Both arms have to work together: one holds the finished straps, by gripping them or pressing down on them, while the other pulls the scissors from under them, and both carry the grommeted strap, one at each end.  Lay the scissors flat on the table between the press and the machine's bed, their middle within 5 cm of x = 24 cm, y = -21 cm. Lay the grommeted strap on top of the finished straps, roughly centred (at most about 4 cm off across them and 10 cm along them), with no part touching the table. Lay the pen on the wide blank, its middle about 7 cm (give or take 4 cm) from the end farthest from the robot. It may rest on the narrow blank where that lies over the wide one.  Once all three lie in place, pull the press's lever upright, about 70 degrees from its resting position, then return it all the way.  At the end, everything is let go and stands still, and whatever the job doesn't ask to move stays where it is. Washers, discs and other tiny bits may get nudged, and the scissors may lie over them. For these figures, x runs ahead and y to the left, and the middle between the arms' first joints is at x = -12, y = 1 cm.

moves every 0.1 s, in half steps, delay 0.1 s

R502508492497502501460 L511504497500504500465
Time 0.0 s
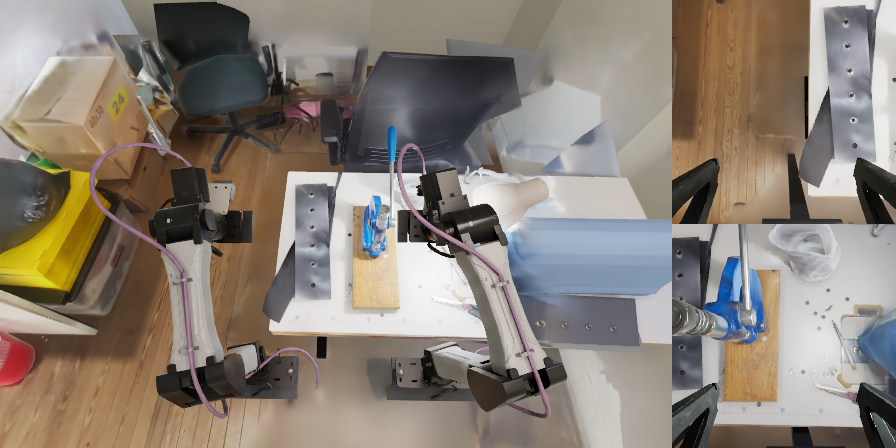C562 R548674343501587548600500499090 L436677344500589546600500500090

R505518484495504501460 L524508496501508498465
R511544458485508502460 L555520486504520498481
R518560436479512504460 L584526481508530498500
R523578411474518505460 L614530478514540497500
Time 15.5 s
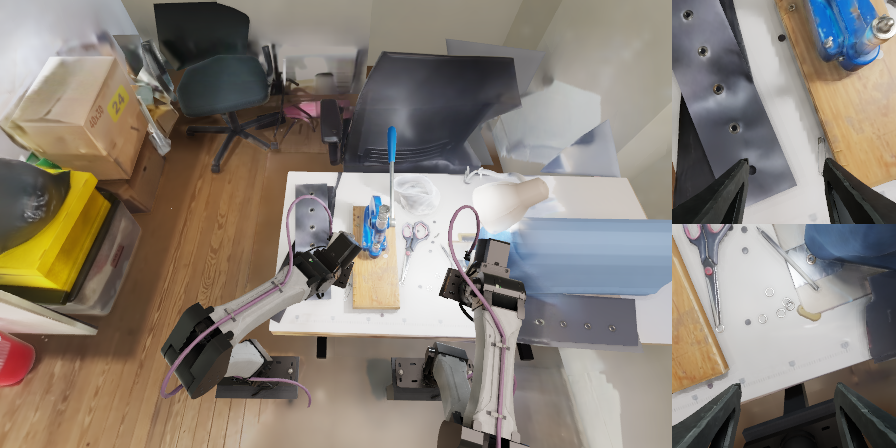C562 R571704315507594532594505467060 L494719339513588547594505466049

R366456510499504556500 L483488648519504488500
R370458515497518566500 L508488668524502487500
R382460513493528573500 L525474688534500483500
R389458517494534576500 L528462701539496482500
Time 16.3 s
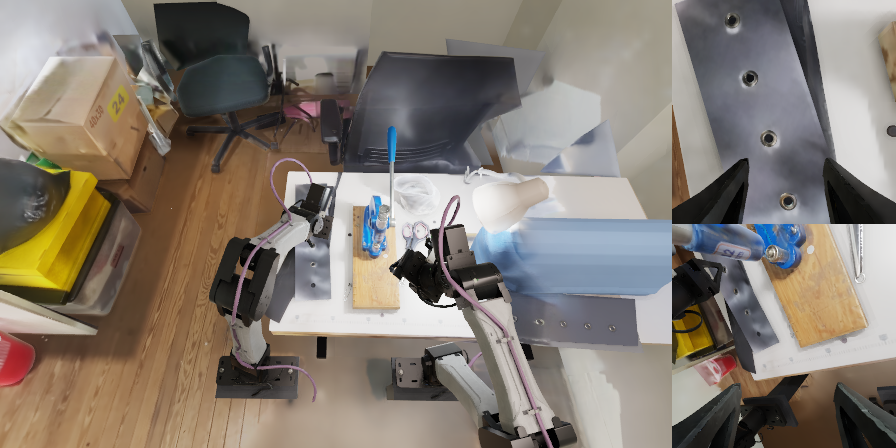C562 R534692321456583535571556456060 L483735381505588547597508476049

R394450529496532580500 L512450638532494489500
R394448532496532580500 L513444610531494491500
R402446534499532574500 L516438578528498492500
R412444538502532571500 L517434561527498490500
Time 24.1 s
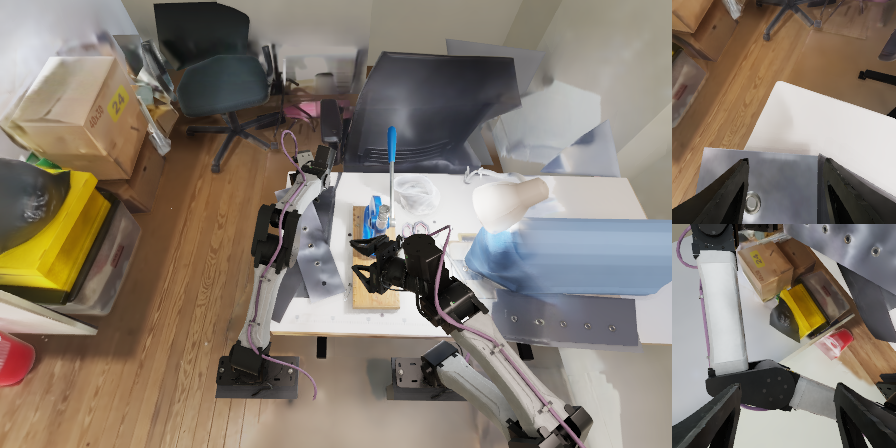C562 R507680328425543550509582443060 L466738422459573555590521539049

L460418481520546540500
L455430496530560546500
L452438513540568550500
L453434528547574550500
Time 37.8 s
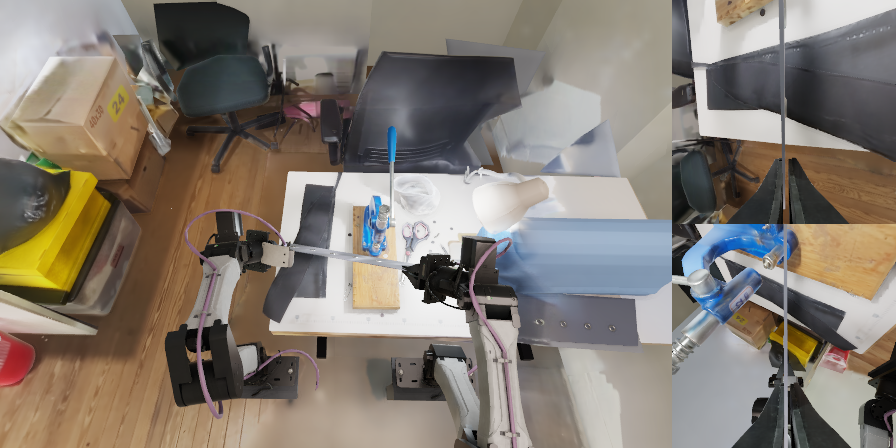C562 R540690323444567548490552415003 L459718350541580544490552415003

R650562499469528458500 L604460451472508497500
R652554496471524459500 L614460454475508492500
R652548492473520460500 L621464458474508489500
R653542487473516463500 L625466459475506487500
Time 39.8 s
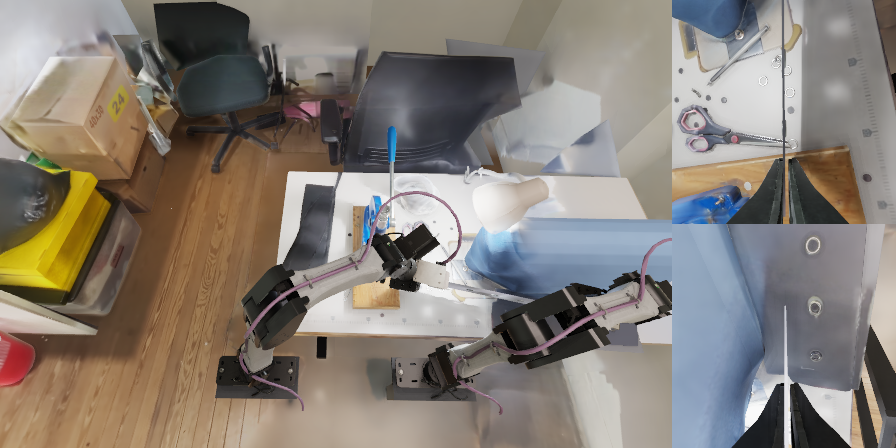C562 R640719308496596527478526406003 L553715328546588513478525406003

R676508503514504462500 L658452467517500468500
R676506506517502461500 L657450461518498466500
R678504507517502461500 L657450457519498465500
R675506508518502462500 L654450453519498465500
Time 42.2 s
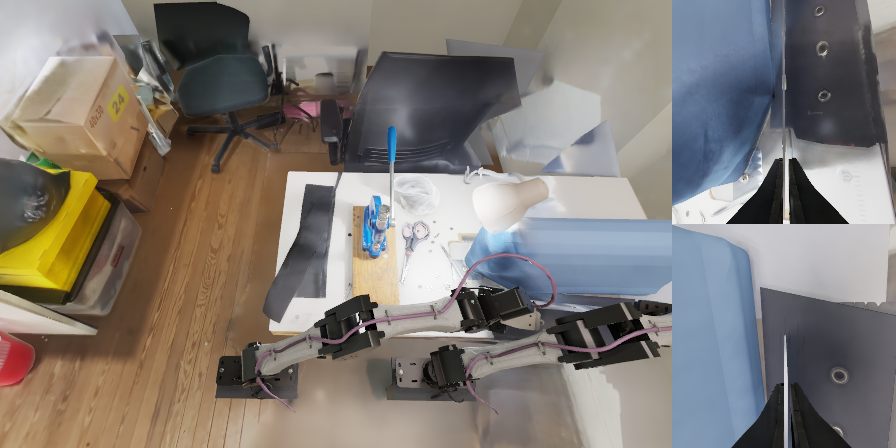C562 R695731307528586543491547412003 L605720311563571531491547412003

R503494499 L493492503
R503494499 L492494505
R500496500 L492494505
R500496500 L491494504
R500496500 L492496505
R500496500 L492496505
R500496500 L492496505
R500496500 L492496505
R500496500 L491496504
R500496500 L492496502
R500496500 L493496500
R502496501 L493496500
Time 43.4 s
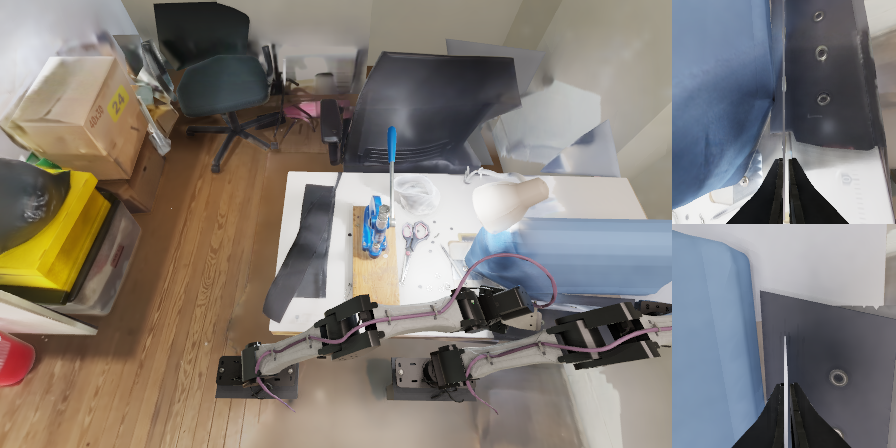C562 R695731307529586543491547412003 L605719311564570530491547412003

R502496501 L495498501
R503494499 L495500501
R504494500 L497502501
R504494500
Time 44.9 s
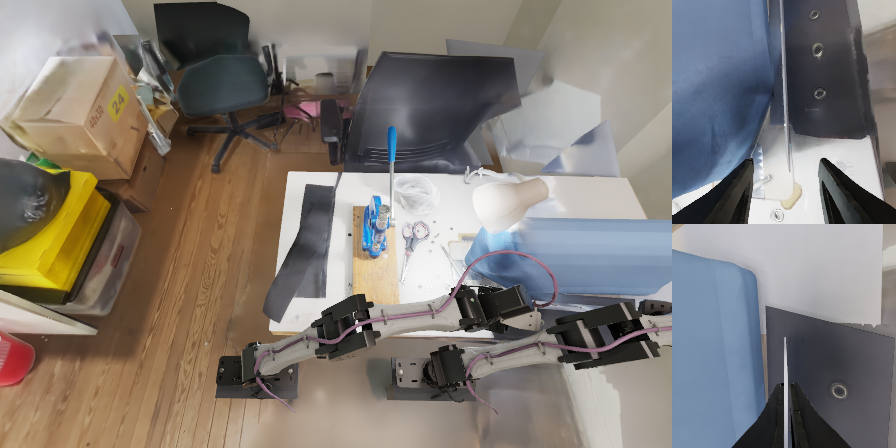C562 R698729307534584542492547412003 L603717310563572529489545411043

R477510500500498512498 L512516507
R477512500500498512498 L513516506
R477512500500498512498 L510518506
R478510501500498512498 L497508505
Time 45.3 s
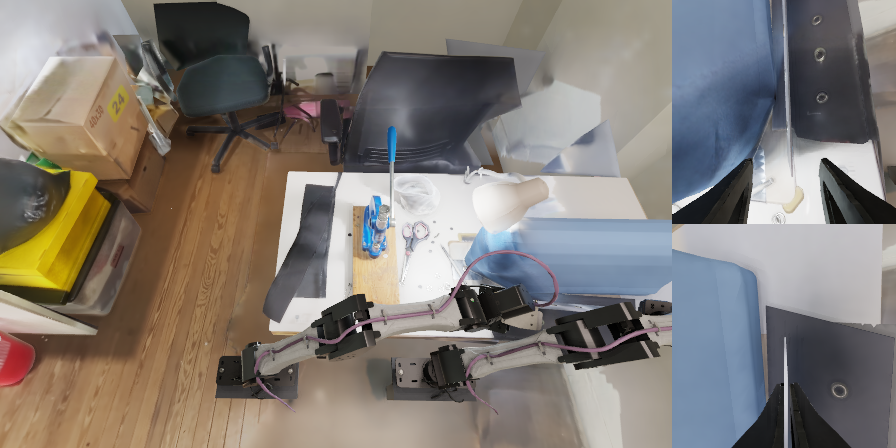C562 R698729307534584542492547412003 L604716310564571530490546412044

R483508501499498509498 L485498505
R489506503 L465486512497486498500
R495504501 L446472519495476492500
R499506497506500501498 L442462535492456479500
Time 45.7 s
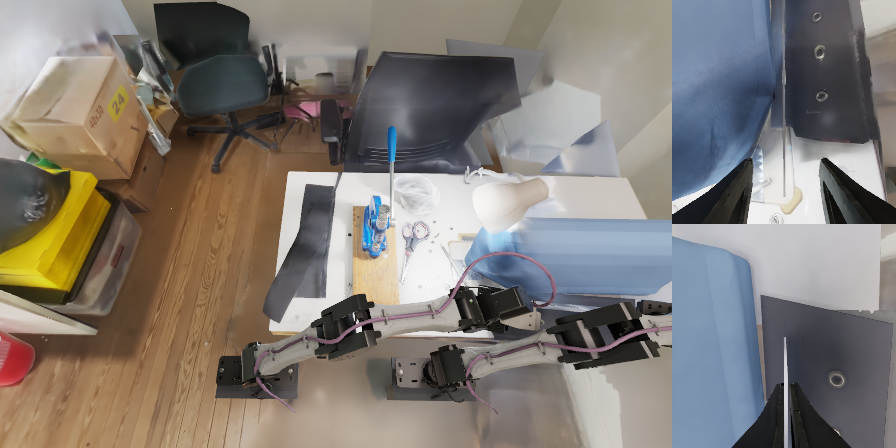C562 R696730307530586542491546412003 L602719310563572530491545411044

R503506495512500500498 L450446552489440463500
R506512490524502498498 L462448563488430453500
R511518481534502497498 L463464569487424452500
R512524477544502496498 L465480570486422454500
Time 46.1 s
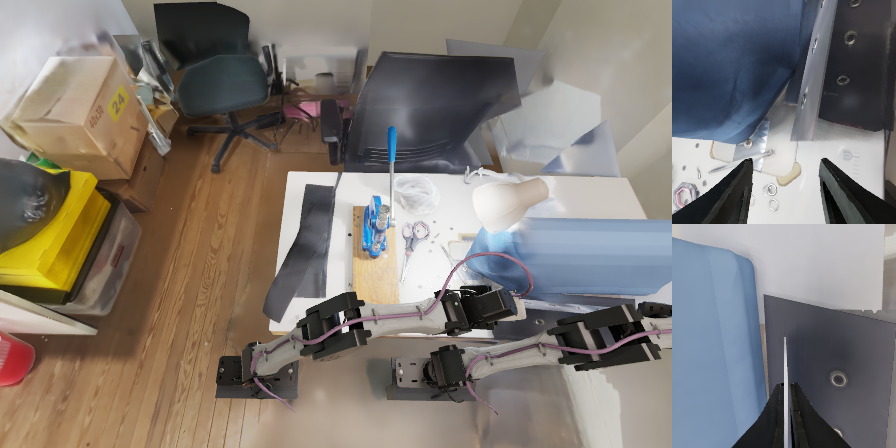C562 R696730306530583547490551415003 L594718315561567542518540410044

R515522479550502495498 L464486567486420454500
R517524487552502494498 L471490564486420454500
R515528495555500494498 L475500564486418454500
R513528498555500494498 L483522560485418456500
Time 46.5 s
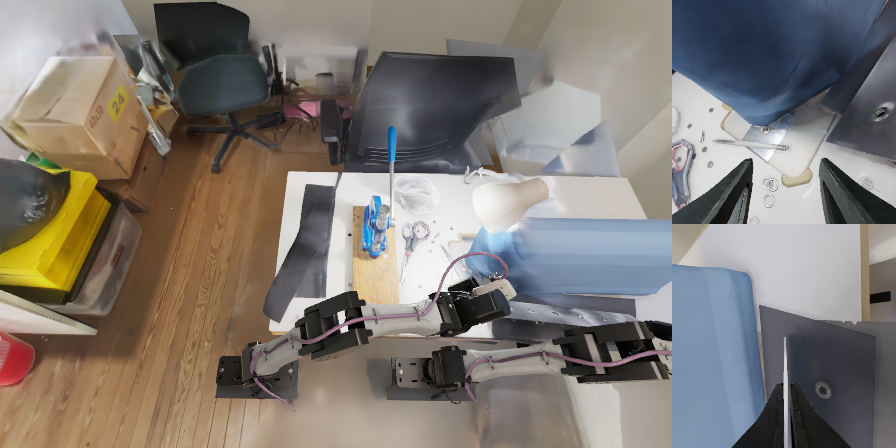C562 R698733300533571562489568427003 L591717323555559559555527421044

R513526498557500495498 L489546557483418459500
R513526498555500494498 L494562552483420462500
R513528498554500495498 L493566547484420465500
R507524500544500496498 L490562540485424470500
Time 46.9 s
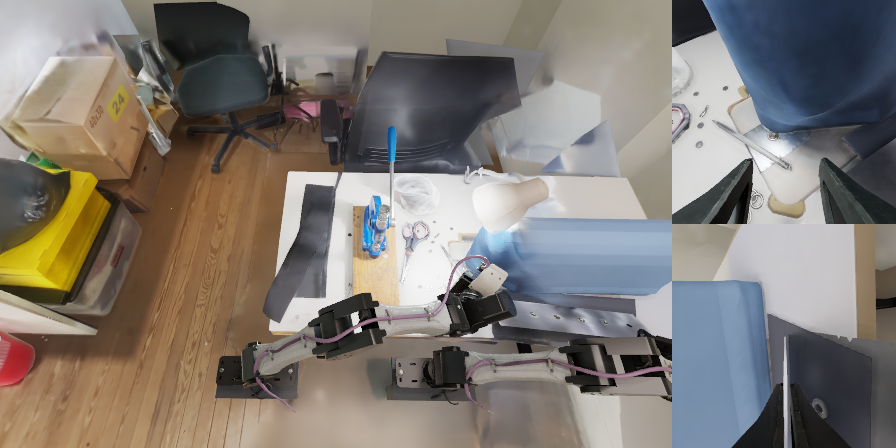C562 R700737297535553577491584447003 L593723330544553572584505446044

R505518503534500497498 L484558535485430475500
R500512504522500499498 L473550526488444486500
R499508506514500499498 L465544519491458495500
R495506504511500502498 L461534511495472504500
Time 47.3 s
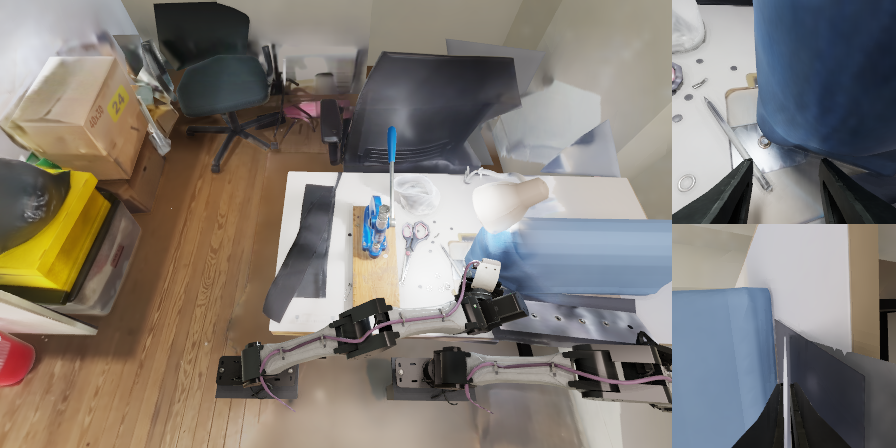C562 R702739297537541584492591459003 L597729335531553579595485473044

R493510503508498502498 L463526508498482511500
R491512504507498504498 L468522506500488512500
R492512502507500504498 L473518507502490513500
R493510500 L475520506502492513500
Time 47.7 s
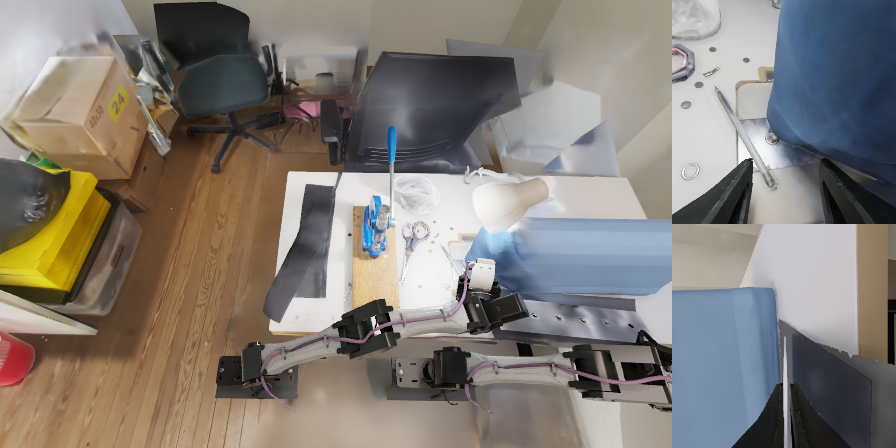C562 R702739298537538585492592462003 L595730335526554580596482480044

R498504499 L477520507503494514500
L478518505502496513500
L484512504501498510500
L489508503501498505500
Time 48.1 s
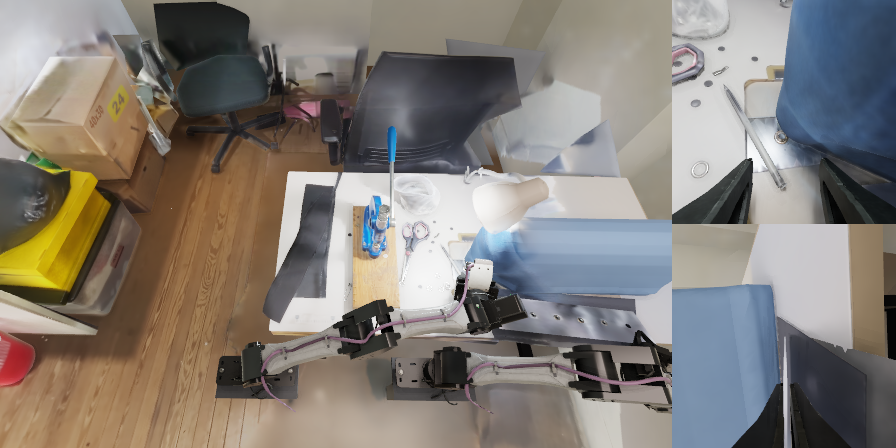C562 R701740298536537586491593464003 L593732336523554581597485483044

L493506503
L496506502
L497508501
L499506502
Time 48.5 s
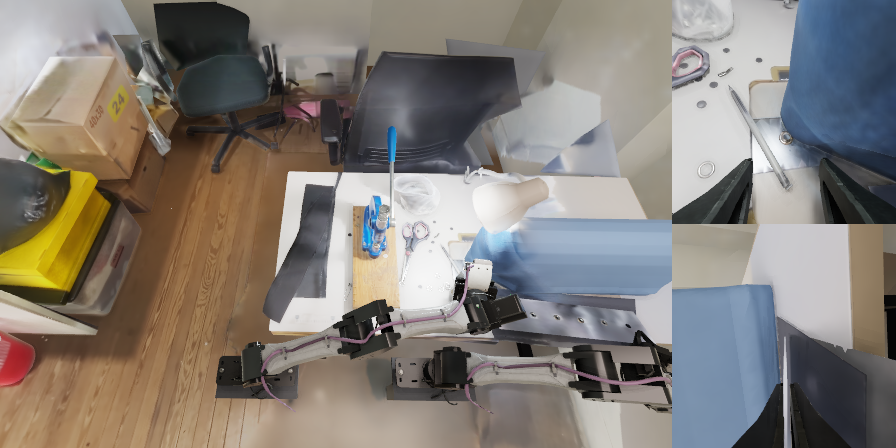C562 R701740298536537586491593464003 L592732336521554581598487483044

L500504500
hold
hold
hold
R500500500498500499528
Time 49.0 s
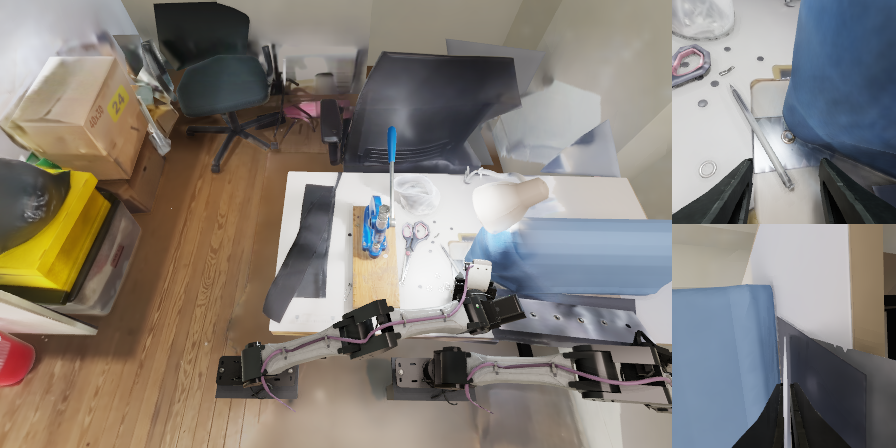C562 R701740298536537586491593464003 L592732336521554581598488483044

R500500500498500499528
R501500498498500499520
hold
hold
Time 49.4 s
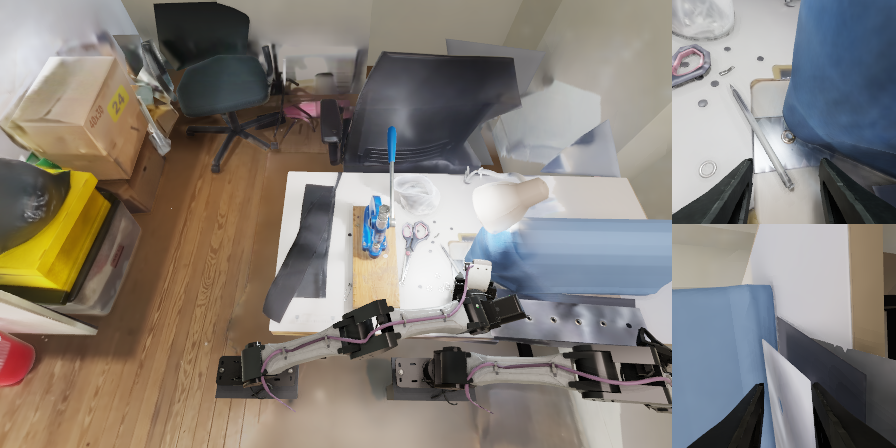C562 R701740298536537586491593464030 L592732336521554581598488483044

hold
R500502496492500502500
R501504491485500505500
R501506482473500510500
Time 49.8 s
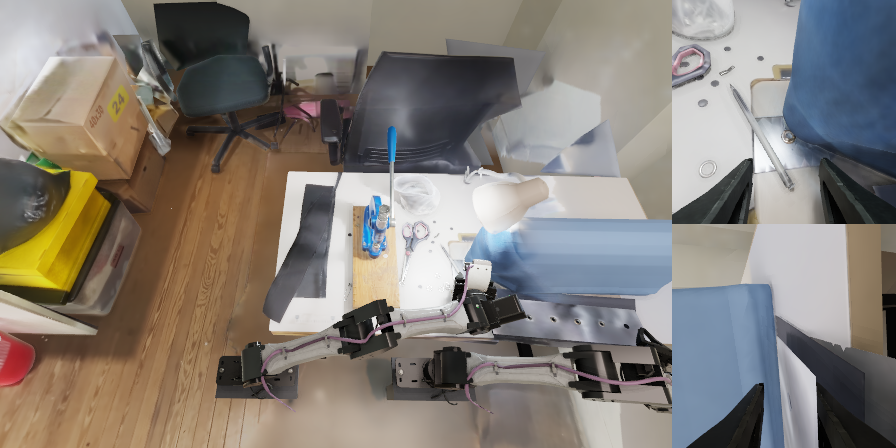C562 R701740298536538585490592463030 L592732336521554581598488483044

R501510475464500513500
R497520470456500518500 L502508504
R489530468453498523500 L503516507
R481534465454498526500 L505536515
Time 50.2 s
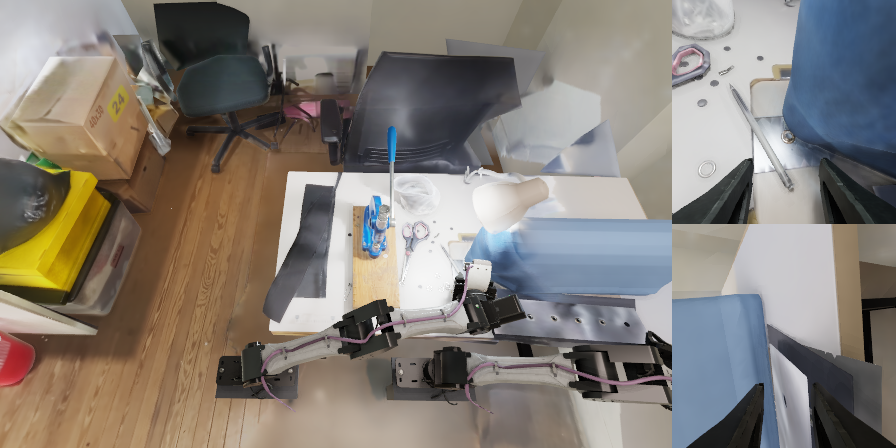C562 R703738294535552578487585449030 L592733336521554581598487483044

R476532462458498526500 L506552520
R472520457470498522500 L506556518
R472510453481498516500 L504552512
R467480454488498512500 L507536504
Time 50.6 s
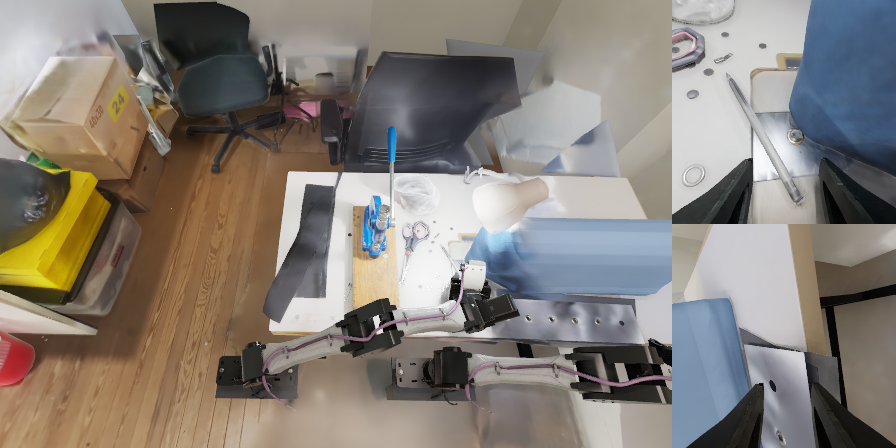C562 R703739289530567568481574436030 L591741339519554582598488485044

R463454452493500508500 L513524498
R461426465494498506500 L513514498
R462394477 L511512497
R472382488496496495500 L509514496
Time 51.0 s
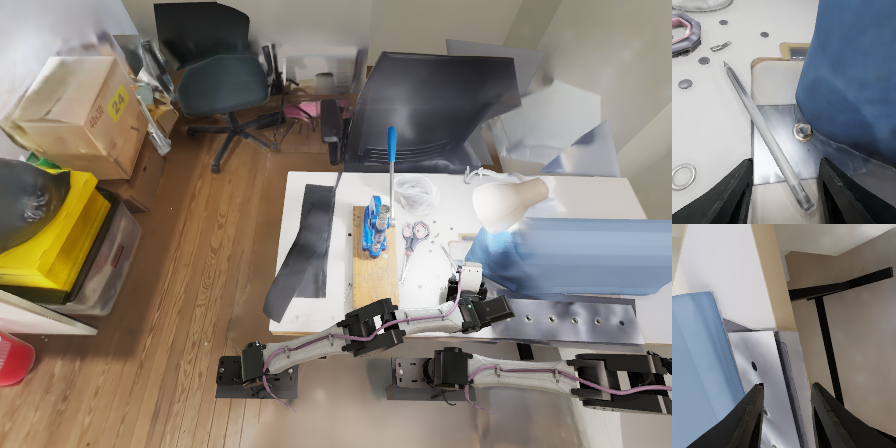C562 R698739281526570566475571435030 L591745340519554582598487485044

R480384495496496491500 L506514494496506502500
R485414498496498491500 L504514493495506504500
R487444499499498495500 L504514493495506504500
R489460498 L504514493495506504500
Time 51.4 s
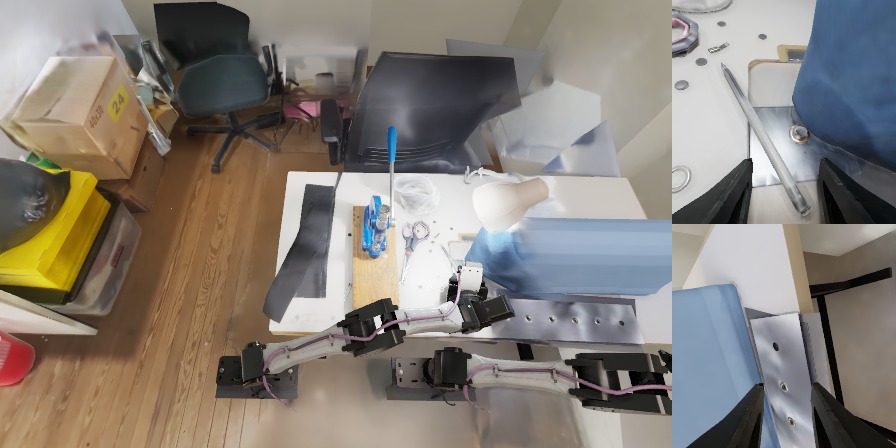C562 R697728280526570566477571434030 L592745340520553583598486485044

R489466498 L504514493495506504500
R493464500 L504514493496504502500
R496464500499498495500 L503514495
R497464501497498493500 L503512495
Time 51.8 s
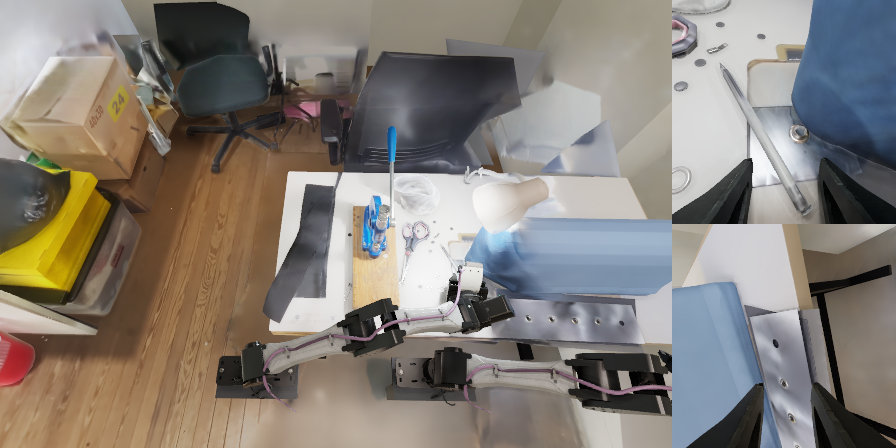C562 R696727280525571566476571434030 L592745340520553582598487484044

R497468501497500493500 L503512495
R500478500 L503512495
R500492500 L502510497
R500512500 L500510496
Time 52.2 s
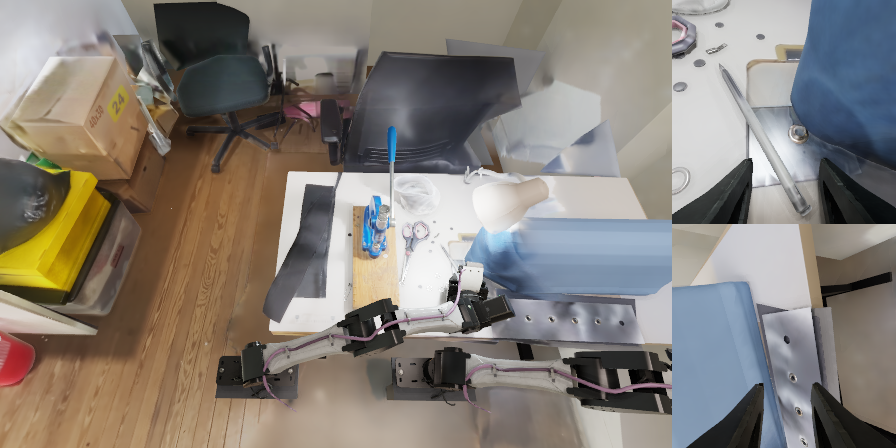C562 R695721280528570566479571433030 L592745340520553582598487484044

R500522500 L500510496
R500522500 L500510496
R500520500 L500510496
R500518500 L500510496
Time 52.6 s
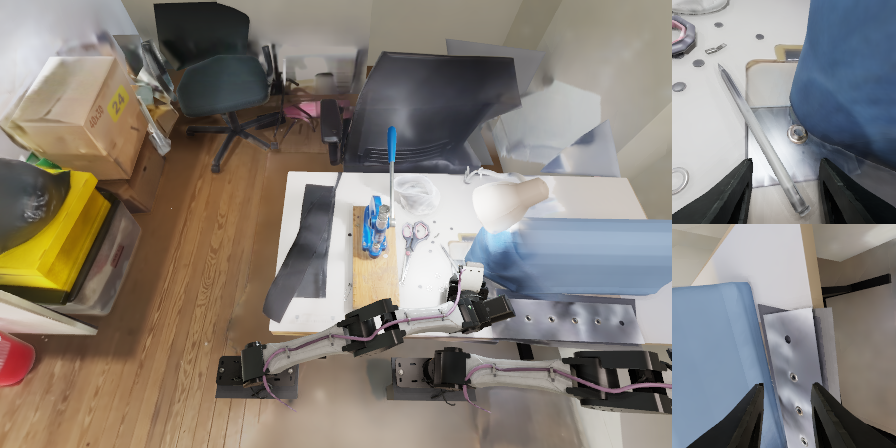C562 R695721280528570565479571433030 L592745340520553582598487484044

R500514500 L500510496
R502514501 L499510495
R500512500 L498510496
R500512500 L498510496
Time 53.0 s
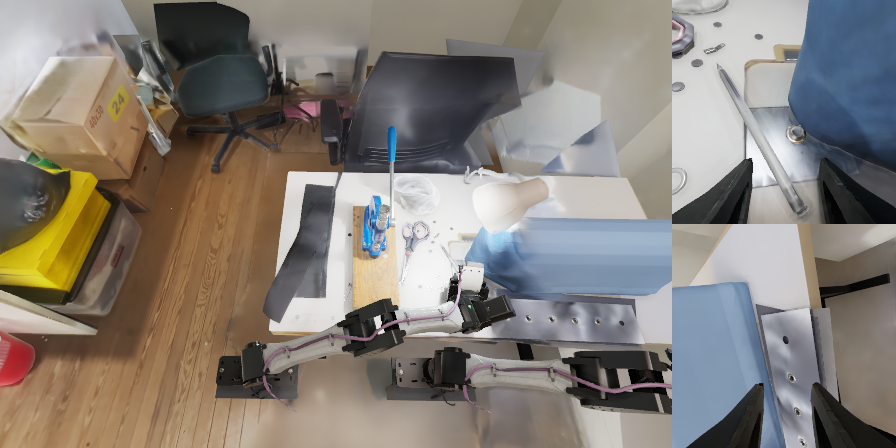C562 R695721280528571565479571432030 L593745340521553582598487484044

R500512500 L498510496
R499510502 L498510496496502502460
R499508502 L498510496496502502460
L498508496499500502477
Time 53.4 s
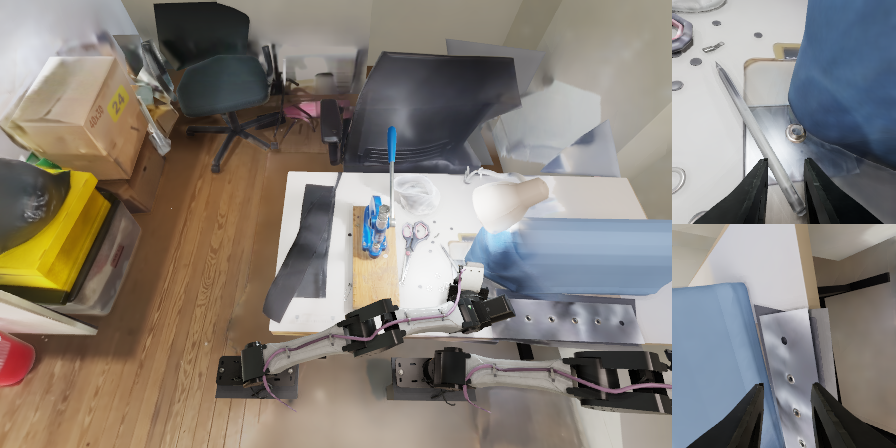C562 R695722280528571565478571433030 L593745340522553582598485484015

L488512497499500509494
L488512497498500508494
L488512497499500509494
L489510498499500506495
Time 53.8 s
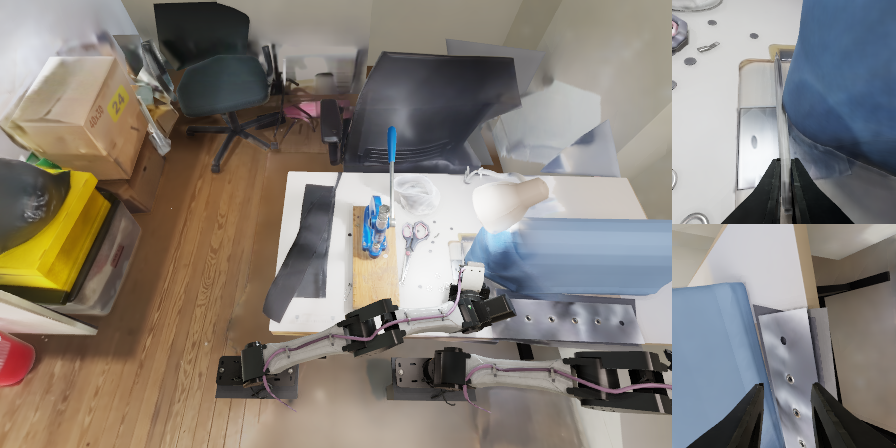C562 R695723280528571565478571433030 L594745340522553582597484484006

L489510498499500506494
L489510498499500506494
L490510497499500506494
L490510497499500506494
L489510498499500506494
L489510498499500506495
L490510497500500507494
L490510497500500507494
L489510498500500507494
L488508500500500507495
L488510500499500506494
L489510498499500506495
R500500500500500500525 L489510498499500506495
R500500500500500500525 L490510497500500507495
R500500500500500500514 L489510498499500509494
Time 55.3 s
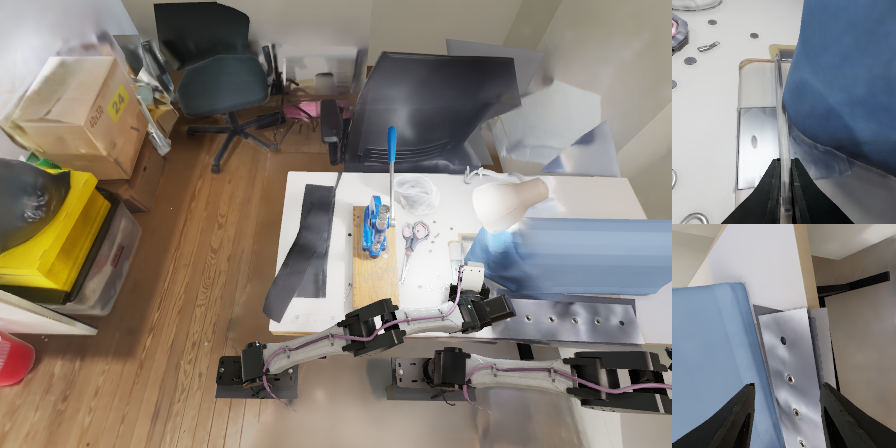C562 R695723280528571565478571433048 L594745340523553582597484484006

L489510498499500509495
L488508500500500507495
L489508498500500507495
L489500498499500506495
L487488499498500508495
L482460499499500509495
L478432498499500509495
L470402496500504507495
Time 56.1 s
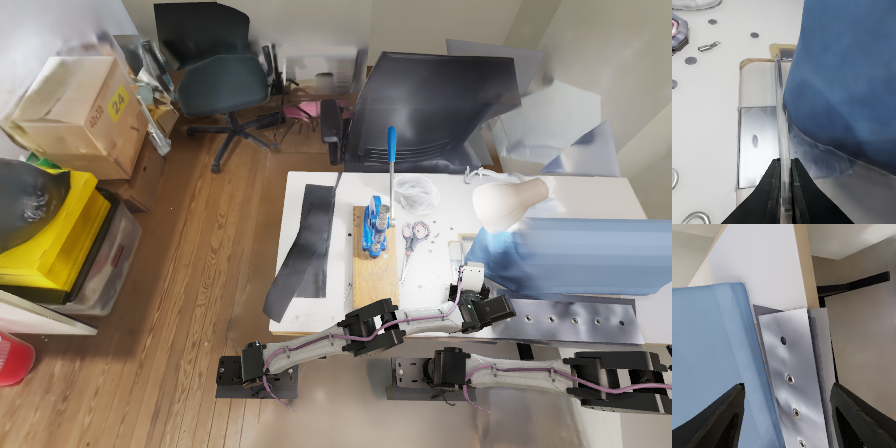C562 R695723280528571565478571433055 L593745340522554581597485484006

L467370496502506501495
L449352488506526494495
L439338482509546485495
L435328480512562472495
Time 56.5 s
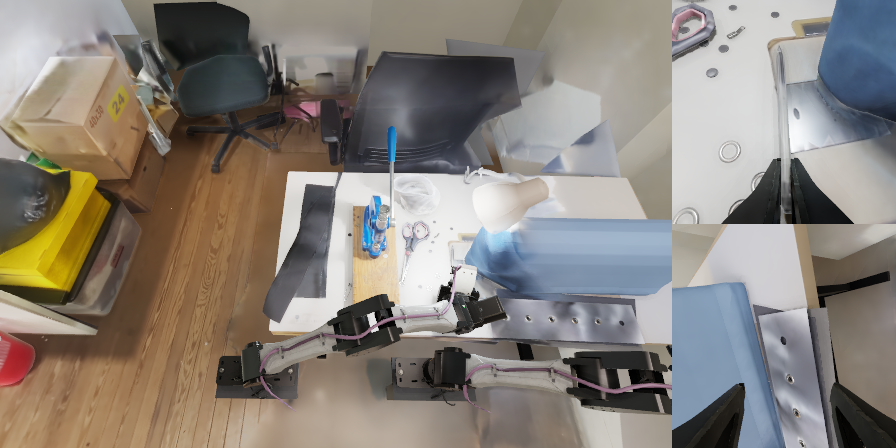C562 R695723280528571565478571433055 L580745334519564574597500475006

L463316484512570456495
L476316490516574447495
L475316487519578446495
L457318490521572445495
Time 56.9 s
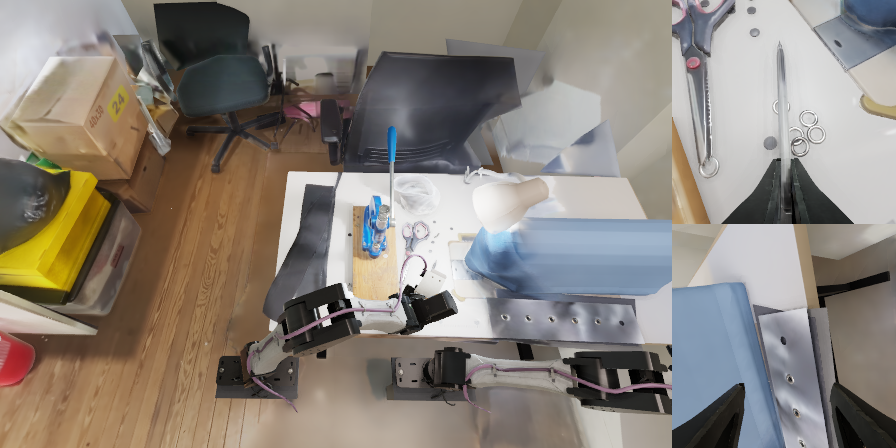C562 R695723280528571565478571433055 L558741326539573556583497444006

L443322494523566446495
R490496501497496498500 L429334506527546448495
R477492503491494495500 L419348514529532452495
R446476507478488487500 L410364525530516458495
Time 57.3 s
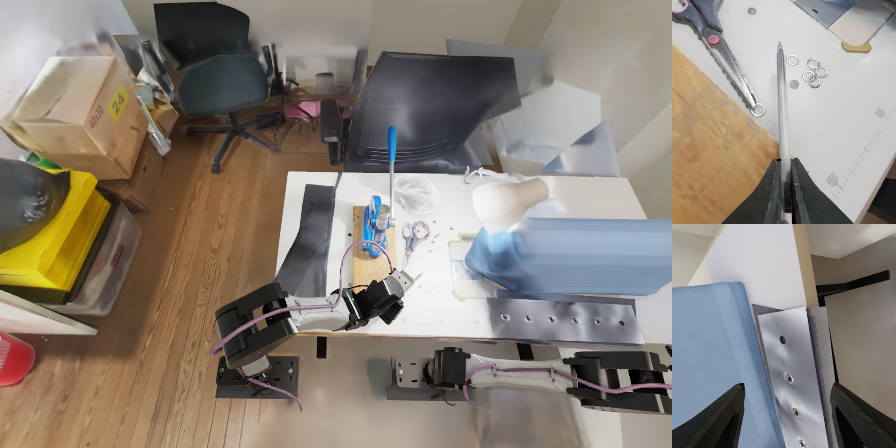C562 R694724280526571565477570433055 L538734320559572537564486424006

R426446511463480473500 L401376532532506463495
R408400517447472456500 L393386538532500466495
R409376520437464441500 L383400539532498470495
R401384517433462441500 L380412556531492476495
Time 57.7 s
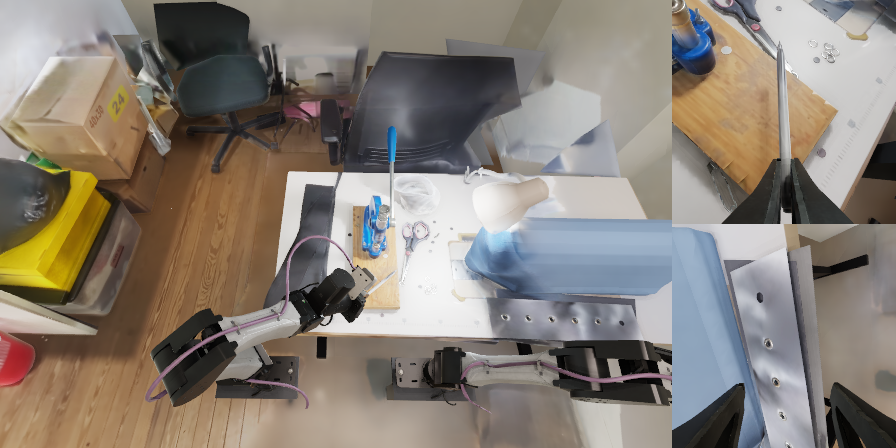C562 R678724283522580556484560421055 L515728321566567536561481423006

R395404511431462444500 L380422568532488482495
R388420507433462448500 L401430602532478486495
R381424508436460452500 L417438625534472490495
R379420511445458455500 L452438658536466494495
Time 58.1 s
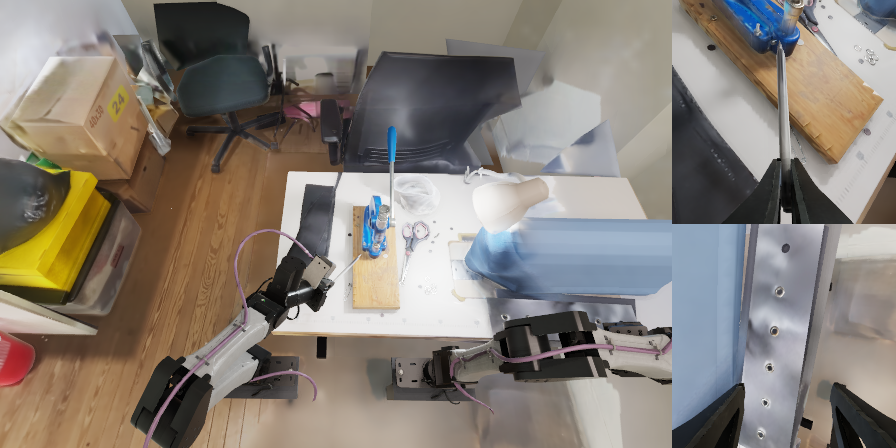C562 R657711288531588536513534407055 L493727329563565543570477433006

R376418516453456458500 L472424689543458495495
R368426518464456467500 L491398724554450495495
R356434523473454475500 L489380750563440496495
R351440527483452482500 L479380759562432498495
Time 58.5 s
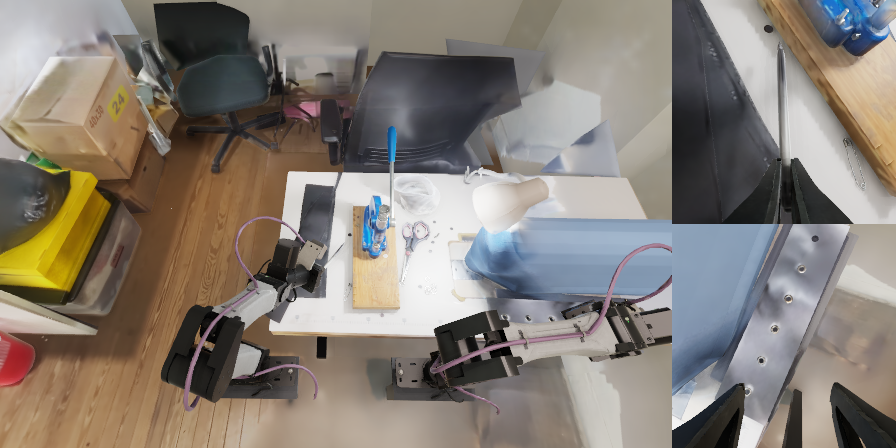C562 R636699293542586527539510409055 L488736345552572546581475447006

R346446531490450489500 L472382756559428498495
R340450532494448494500 L467386749557426499495
R337452535497448498500 L464390738555426498495
R336450536499448497500 L465410701552434499495
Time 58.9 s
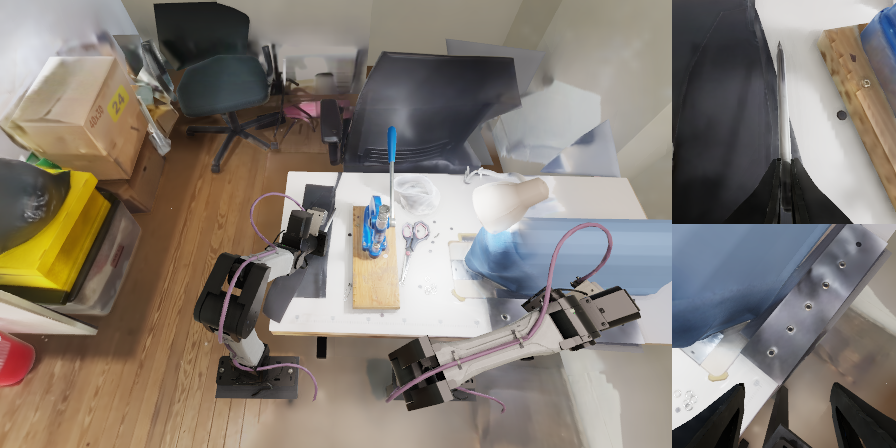C562 R613690299541585534562502422055 L487738374535571561593482468006

R337440537502448497500 L465428666550444498495
R345434537506454494500 L469442621548458498495
R353434535506462494500 L476446598547470496495
R369436543510472495500 L478444583547476496496
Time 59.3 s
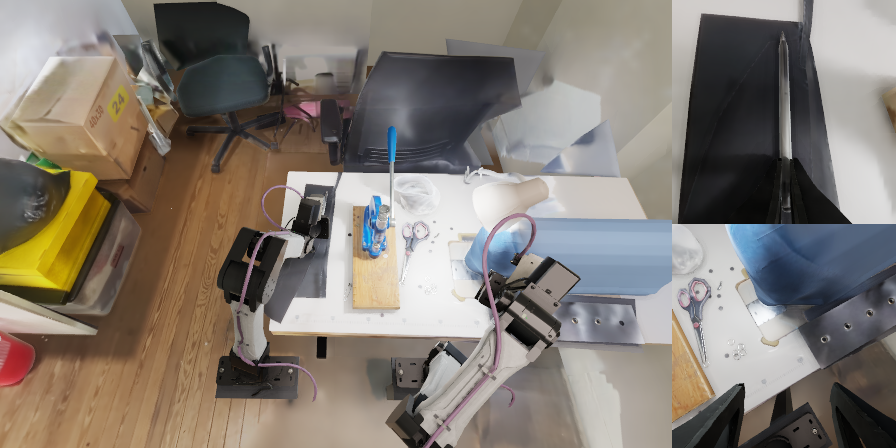C562 R585681309525583549588501453055 L485745388522569569598485484005

R393434550515486495500 L479460569540478499496
R421430569520498494500 L476468555532480501496
R436426590526500495500 L473476545526482504496
R440422607534496495500 L471482536520482505497
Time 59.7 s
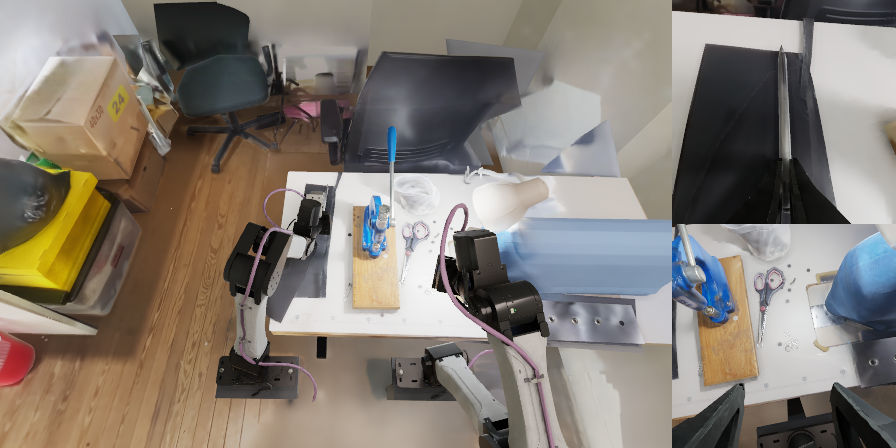C562 R560674319510583555598500481055 L486744394523561576597483485004

R433414618539486498500 L470490531517482506497
R428418634542480500500 L468492525515482507497
R430424647541478501500 L469496521512482507497
R439446659535480500500 L466496517506482509497
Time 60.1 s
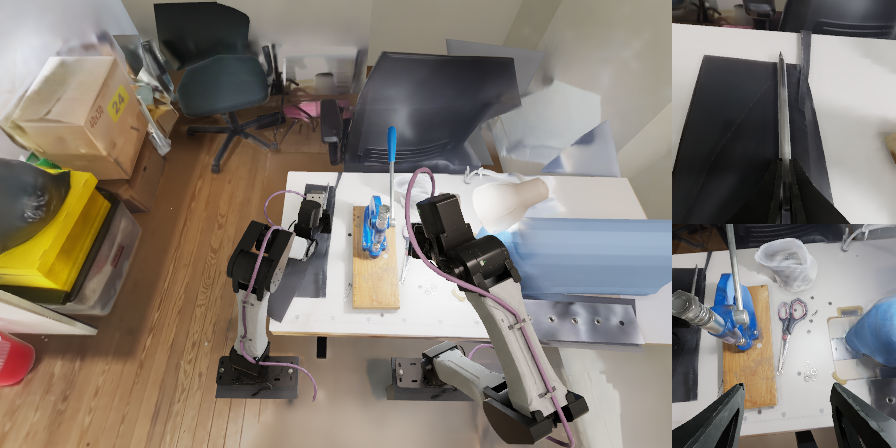C562 R549669338508579561599499489055 L487744396524556579597482484004

R445452665531482502500 L466496517506482509497
R459470669527486505500 L466496514504482509497
R469482671525492506500 L466496514504482509497
R476488668523494505500 L466496514504482509497
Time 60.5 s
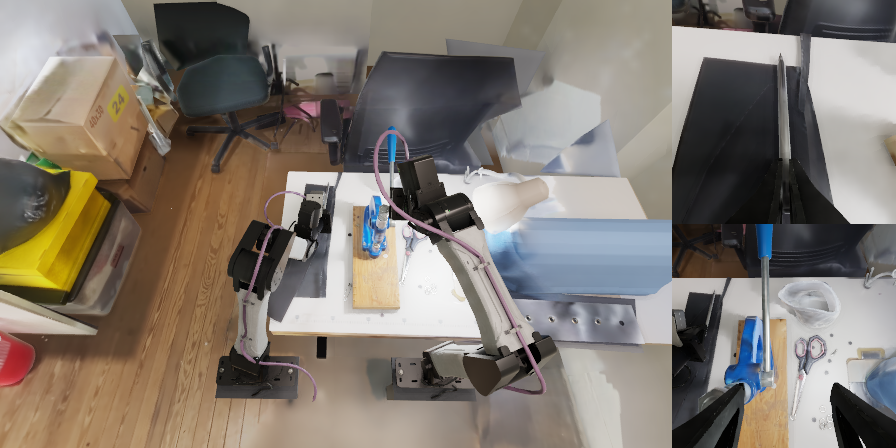C562 R541672362504576564600498496055 L487744396524555580597482484004

R477486670523496505500 L466496514504482509497
R479482658523496505500 L466496514504482509497
R483480644520498505500 L466496514504482509497
R488472605520498505500 L466496514504482509497
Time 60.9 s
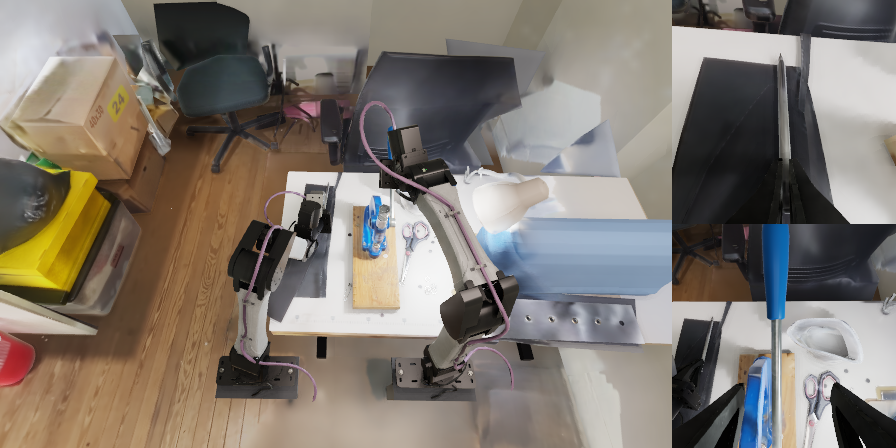C562 R538679387503576565600498497055 L487744397523555580597482484002

R491464576519498504500 L467496513504484509500
R496458542517498503500 L468496511502484508500
R498452527518498501500 L468496511502484508500
R502458515515500502500 L469498509501484510500
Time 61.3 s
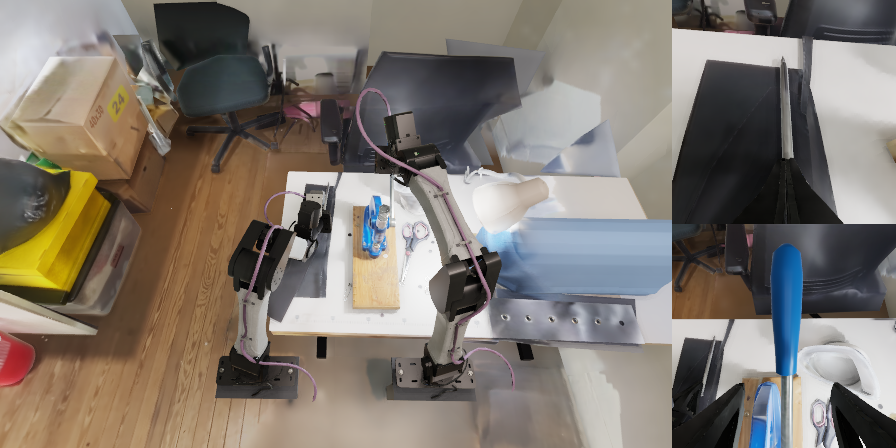C562 R536680397502575566600500498055 L487744397523554581597482485000

R502460513513500501500 L468496511501484510500
R502460513515500502500 L468496511502484508500
R503460514515500502500 L468496511502484508500
R503464511513500501500 L468496511501484510500
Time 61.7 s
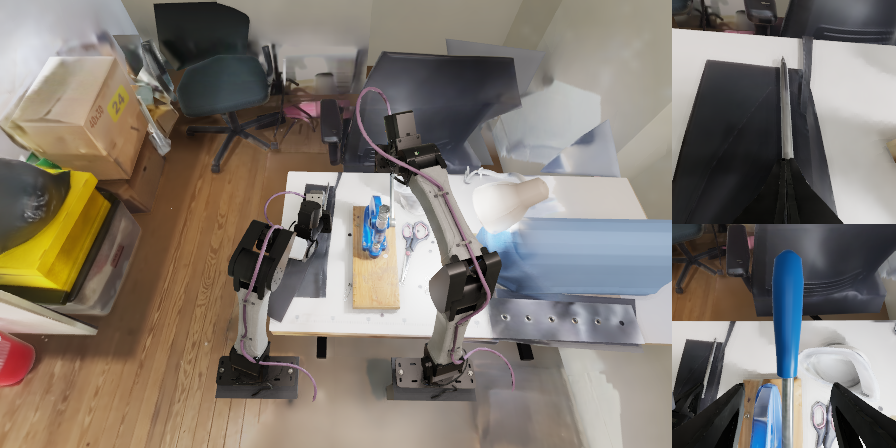C562 R536680398502574567600500498055 L487744397523554581597482485000

R502468508512500500500 L468496511501484510500
R502474504509500501500 L468496511502484508500
R503484499 L468496511502484508500
R502488497 L468496511501484510500
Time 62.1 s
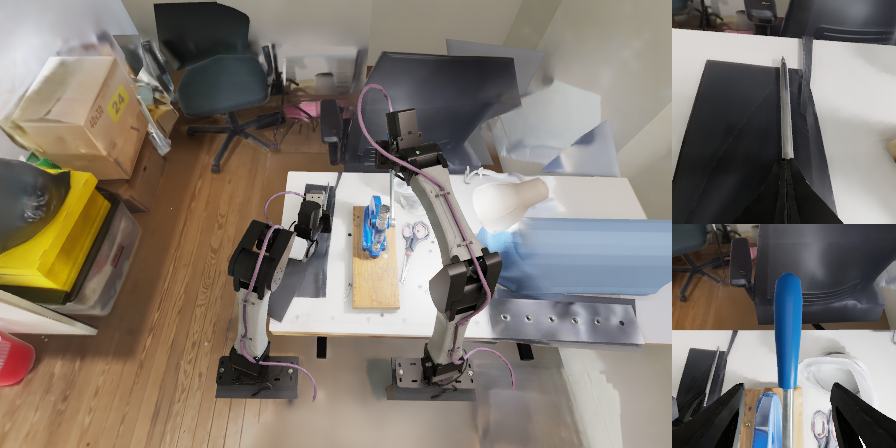C562 R536677400501571570600500498055 L487744397523554581597482485000

R503490495 L468496511501484510500
R503490495 L468496511502484508500
R503492495 L468496511502484508500
R502496497 L469496509501484510500
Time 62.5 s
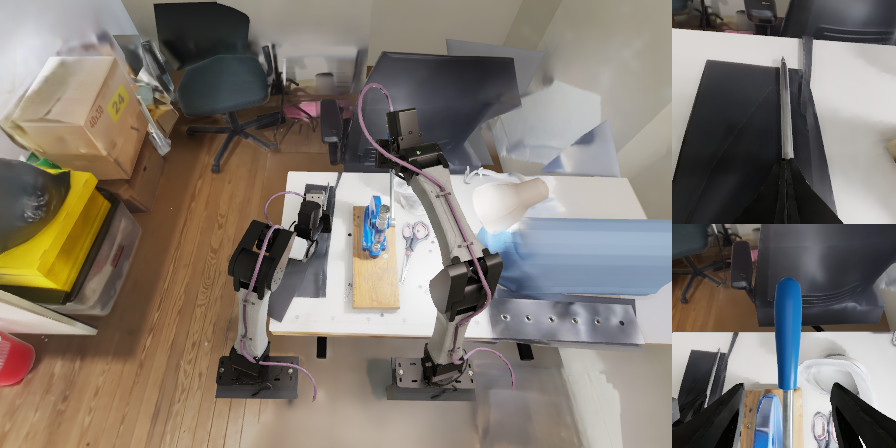C562 R536676400501570571600501498055 L487744397523554581597482485000

L469496509501484510500
R501504498 L468496511501484510500
R501506498 L468496511501484510500
R501506498 L468496511502484508500
R501506498 L468496511502484508500
R501506498 L468496511502484508500
R501506498 L469496509501484510500
R501506498 L469496509501484510500
R501506498 L469496509501484510500
R501510503498500499495 L481494507501490505500
R501512505498500499495 L495492501501498503500
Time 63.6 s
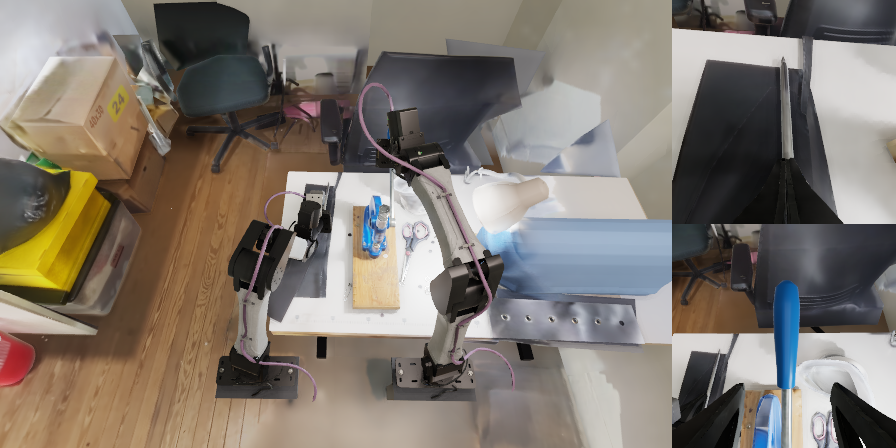C562 R536675399501570571600500498055 L487744397523554581597482485000

R501520517 L493480500
R502528527 L489468498
R502542539 L487440490498496503500
R499558548 L483412482497496505500
